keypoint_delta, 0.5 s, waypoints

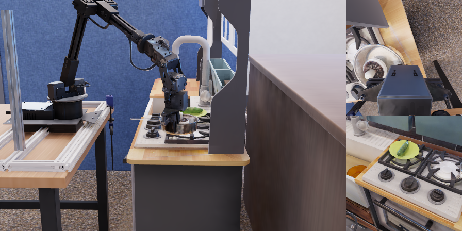R -2 280 945, 4 98 18, -37 18 -91, 8. Camera 342, 0 26 97, 100 0 0

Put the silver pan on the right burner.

R528509585503501491506498507
